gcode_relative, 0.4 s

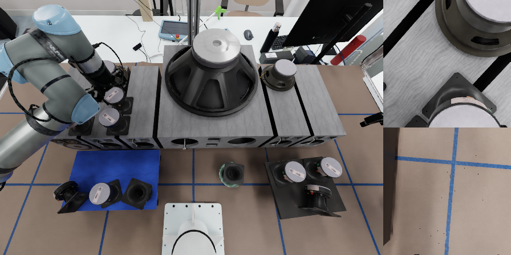R 443 -808 186, 0 -3 -100, 7 -100 3, 88. L 533 320 274, 1 0 -100, 71 -70 0, 83. Camera 165 11 811, 39 -1 -92, -1 -100 1

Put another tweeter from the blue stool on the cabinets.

T2 G91 G1 X-2.3 Y-0.1 Z41.4 A0.0 B0.0 C-0.9 S87.6
